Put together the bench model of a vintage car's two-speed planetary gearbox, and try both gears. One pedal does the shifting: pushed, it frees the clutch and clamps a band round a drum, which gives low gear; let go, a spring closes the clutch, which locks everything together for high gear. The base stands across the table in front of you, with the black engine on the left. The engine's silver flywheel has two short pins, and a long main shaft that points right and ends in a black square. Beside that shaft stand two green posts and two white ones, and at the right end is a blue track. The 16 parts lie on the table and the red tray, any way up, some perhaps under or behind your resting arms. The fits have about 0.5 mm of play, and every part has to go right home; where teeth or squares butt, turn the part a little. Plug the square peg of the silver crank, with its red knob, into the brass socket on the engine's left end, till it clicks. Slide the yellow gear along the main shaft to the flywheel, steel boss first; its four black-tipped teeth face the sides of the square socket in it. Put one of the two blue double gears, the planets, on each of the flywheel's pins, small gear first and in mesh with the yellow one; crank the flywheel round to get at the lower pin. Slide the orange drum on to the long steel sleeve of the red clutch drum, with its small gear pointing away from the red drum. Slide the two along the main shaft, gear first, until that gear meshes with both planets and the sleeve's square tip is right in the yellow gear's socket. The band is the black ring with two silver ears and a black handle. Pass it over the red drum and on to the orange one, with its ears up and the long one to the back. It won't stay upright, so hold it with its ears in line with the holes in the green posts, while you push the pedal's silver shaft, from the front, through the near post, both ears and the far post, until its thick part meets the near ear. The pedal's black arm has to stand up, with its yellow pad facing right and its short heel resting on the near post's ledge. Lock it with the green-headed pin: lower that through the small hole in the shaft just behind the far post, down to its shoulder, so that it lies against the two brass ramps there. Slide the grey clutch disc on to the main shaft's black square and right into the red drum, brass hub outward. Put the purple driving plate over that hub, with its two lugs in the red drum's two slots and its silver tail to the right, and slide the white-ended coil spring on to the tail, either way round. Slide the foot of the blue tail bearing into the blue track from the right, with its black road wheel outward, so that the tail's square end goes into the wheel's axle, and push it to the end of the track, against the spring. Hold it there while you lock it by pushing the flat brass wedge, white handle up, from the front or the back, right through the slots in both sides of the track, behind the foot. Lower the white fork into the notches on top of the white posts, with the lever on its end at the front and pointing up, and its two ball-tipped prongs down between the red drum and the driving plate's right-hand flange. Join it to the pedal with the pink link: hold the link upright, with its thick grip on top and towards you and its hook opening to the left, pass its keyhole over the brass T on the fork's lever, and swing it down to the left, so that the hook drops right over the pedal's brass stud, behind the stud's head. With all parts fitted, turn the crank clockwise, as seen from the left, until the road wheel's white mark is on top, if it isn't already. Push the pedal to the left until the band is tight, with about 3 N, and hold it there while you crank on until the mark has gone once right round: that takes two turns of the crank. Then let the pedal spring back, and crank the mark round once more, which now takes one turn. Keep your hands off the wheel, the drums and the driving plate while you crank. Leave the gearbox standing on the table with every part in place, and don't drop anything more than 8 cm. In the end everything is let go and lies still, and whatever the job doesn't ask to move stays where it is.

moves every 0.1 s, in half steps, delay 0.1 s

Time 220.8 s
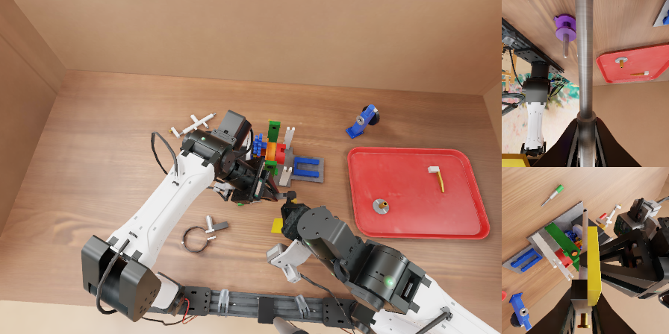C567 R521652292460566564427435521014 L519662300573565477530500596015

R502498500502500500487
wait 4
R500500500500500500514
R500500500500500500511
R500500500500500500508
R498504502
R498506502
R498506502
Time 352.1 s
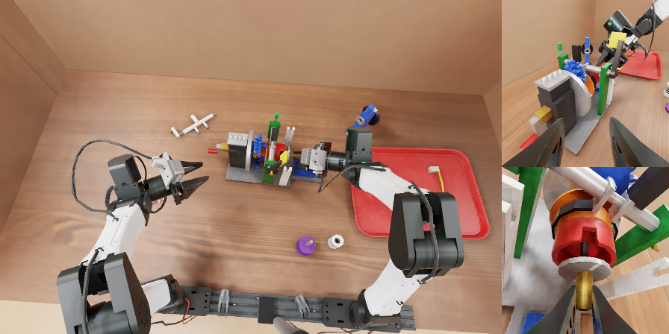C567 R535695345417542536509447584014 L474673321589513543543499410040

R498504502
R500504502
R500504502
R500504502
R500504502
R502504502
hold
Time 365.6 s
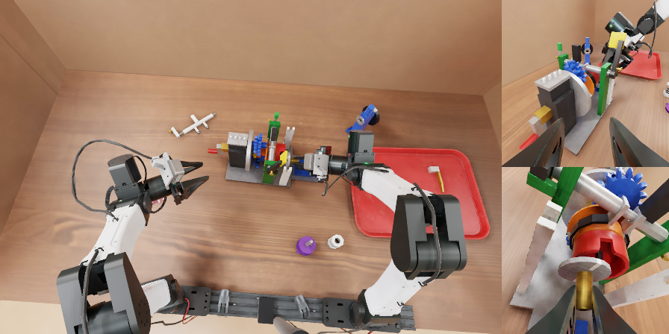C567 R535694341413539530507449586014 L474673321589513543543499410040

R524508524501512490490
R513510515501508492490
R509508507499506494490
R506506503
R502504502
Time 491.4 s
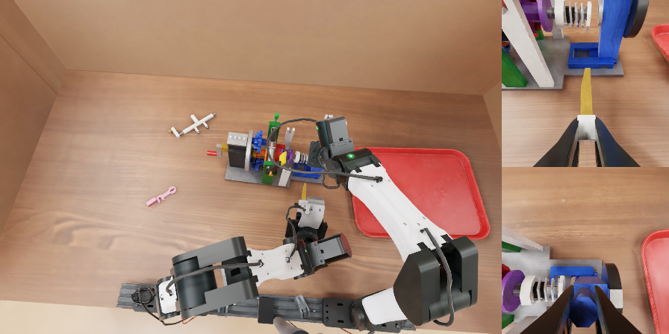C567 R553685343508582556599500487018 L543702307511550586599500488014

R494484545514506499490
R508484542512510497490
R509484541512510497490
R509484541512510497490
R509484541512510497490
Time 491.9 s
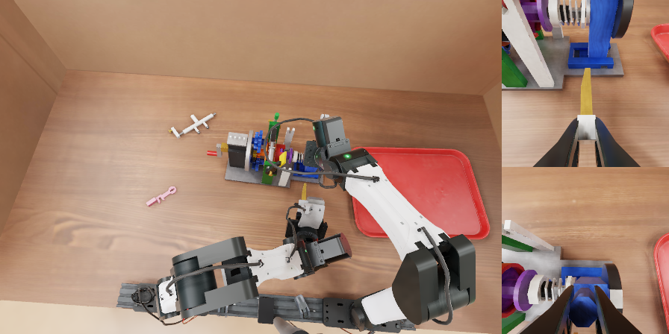C567 R551685343504582557599503489018 L543702307511550586599500488014

R509484539512510497490
R509484539512510497490
R509484539512510497490
R505484536512508497490
R501486534512508497490
R497488532510506495490
R493488531510504495490
R490488529508504495490
R488490525508502495490
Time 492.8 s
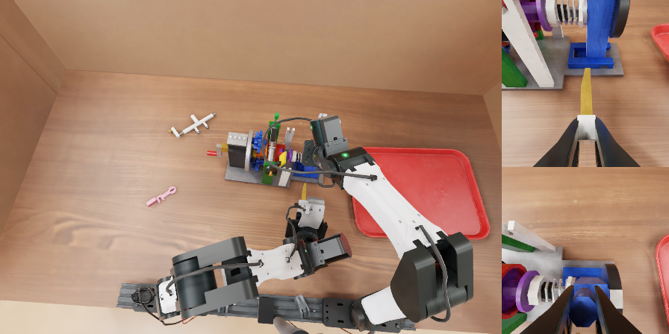C567 R549685344505582556599502489018 L543702307511550586599500488014

R488490523508502495490
R486492521506500498490
R482492520
R479494516504498498490
R477494514
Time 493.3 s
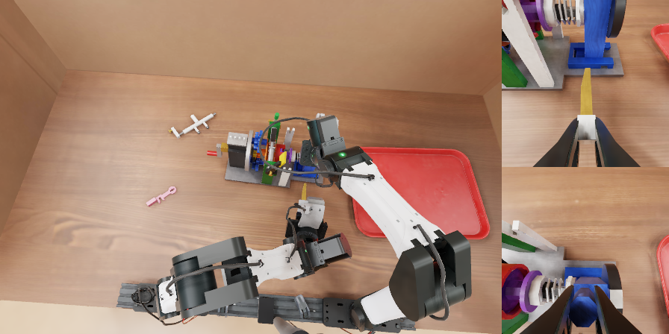C567 R548685344505582557599501489018 L543702307511550586599500488014

R475496512502496496490
R479496512
R481496512
R481496512
R483496511
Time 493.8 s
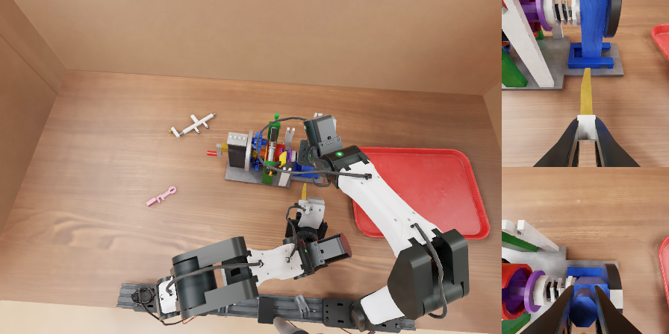C567 R547685344506582556599500489018 L543702307511550586599500488014

R483496511
R483496511
R483496511
R483496511
R483496511 L506508501
R483496513 L514516503500500502490
R483496511 L523524506
R483496511 L533522509500502500490
R483496511 L539512511
R483496511 L541508513
R483496511 L533504509
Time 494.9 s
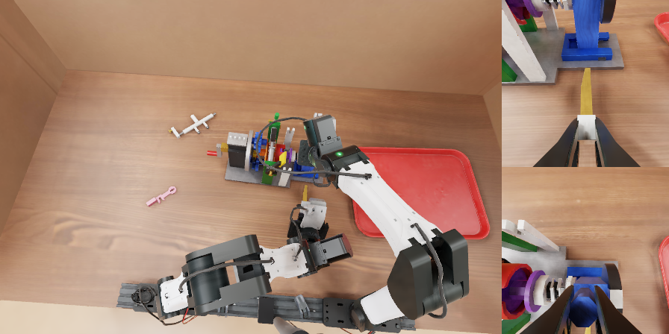C567 R547685344506582556599500489018 L545707307510551585599502488014

R483496513 L527504512
R483496511 L523502514
R483496511 L523502516
R483496513 L519502516
R483496513 L518502521
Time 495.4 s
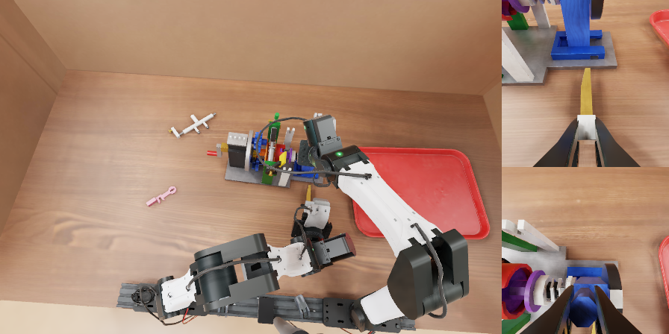C567 R547685344506582556599500489018 L548710308511551586599501487014

R483496513 L514502523
R483496511 L514502525
R483496513 L512502525
R483496511 L514498521
R483496511 L515496517
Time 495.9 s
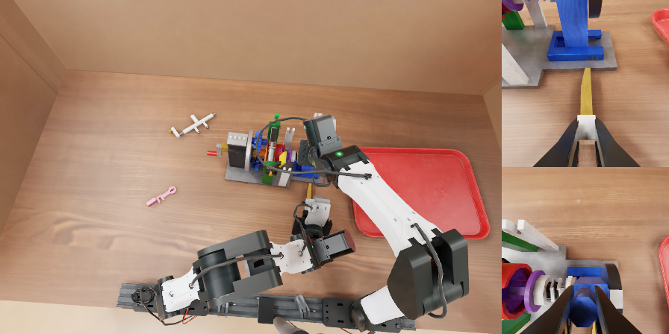C567 R547685344506583556599500489018 L549711310511551585599501487014

R483496511 L517494513
R483496513 L515496513
R483496513 L511496511
R483496513 L511498511
R483496513 L511496511
R483496513 L511496511
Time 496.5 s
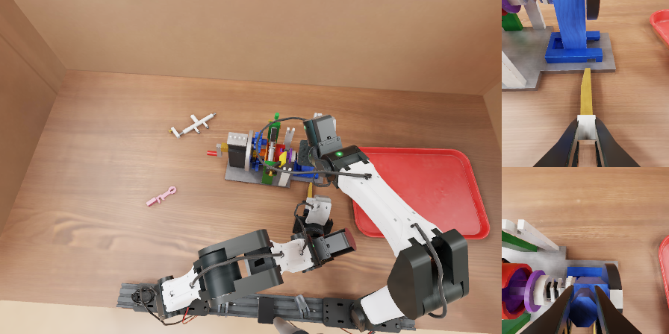C567 R547685344506583556599500489018 L550711311511551586599501486014

R483496513 L507496509
R483496513 L504500506
R483496511
R483496513
R483496513
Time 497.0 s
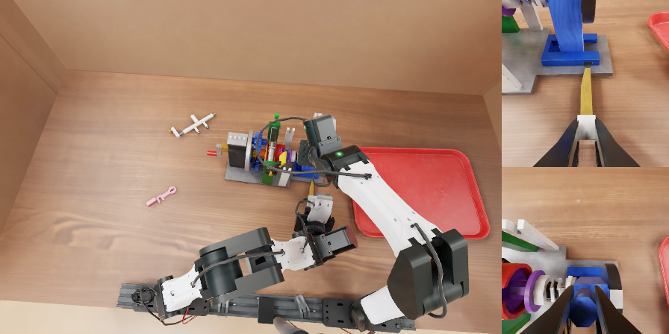C567 R547685344506583556599500489018 L551711312511551585599501486014

R483496513
R483496513
R485496511
R485496511
R485496511 L498500502
R485496511 L498502504
R485496511 L498504504
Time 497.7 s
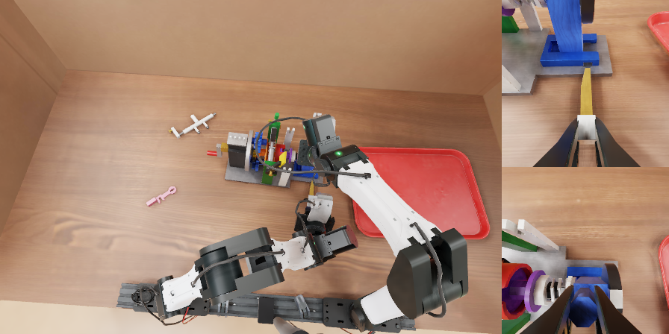C567 R547685344506583556599500489018 L551711312512551585599500486014

R485496511 L498506502
R485496511 L498506502
R485496511 L498506502
R485496511 L498506502
R485496511 L498508502
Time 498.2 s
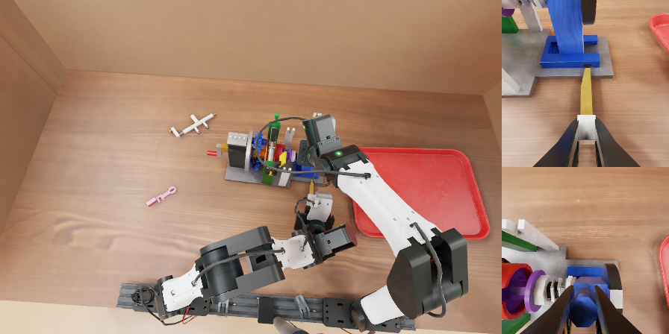C567 R547685344507583556599500489018 L551711313512551586599500487014

R485496511 L500506502498502500490
R485496511 L500504500
R485496511
R485496511 L500504498
R485496511 L500504498
R485496511 L500504498
R485496511 L500504498
R485496511 L500504498
R485496511 L500504496
R485496511 L500504496
R485496511 L500504498
R485496511
R485496511 L500504496
R485496511 L500504498
R485496511
R485496511
R485496511
R485496511
R485496511
R485496511
R485496511
R485496511 L498502500
R485496511 L498502504
R485496511 L499502506
R485496511 L499502510
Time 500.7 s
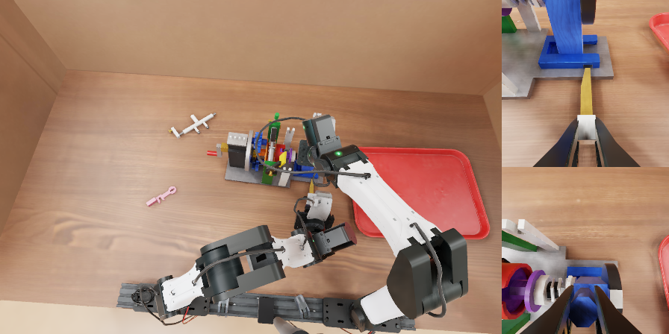C567 R547685344507583556599499489018 L551711314512551585599500486014

R485496511 L499502510
R485496511 L499502512
R485496511 L499502514
R485496511 L499502516
R485496511 L502502518
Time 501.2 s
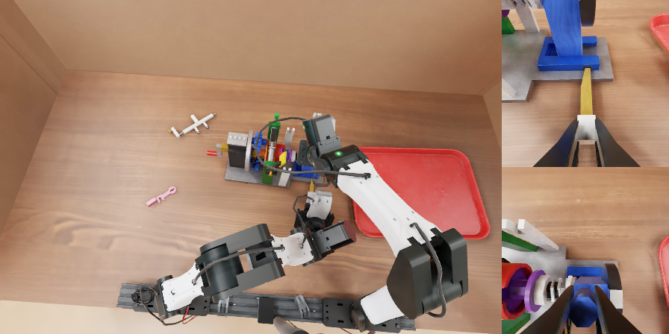C567 R547685344507583556599499489018 L551711315513551585599499486014

R485496511 L502502518
R485496511 L504504520
R485496511 L504504518
R485496511 L505504518
R485496511 L505504518
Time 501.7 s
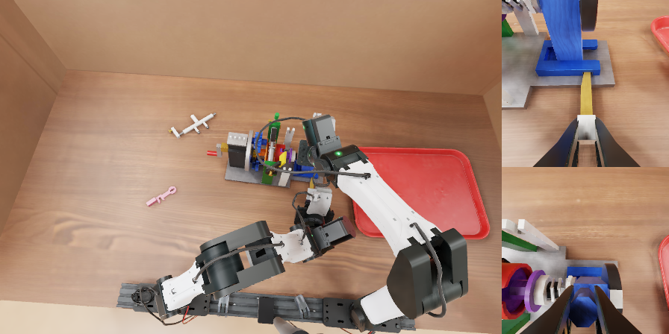C567 R547685344507583556599499489018 L551711317513551585599499486014

R485496511 L504504520
R485496511 L504504520
R485496511 L504504520
R485496511 L504504518
R485496511 L504504518
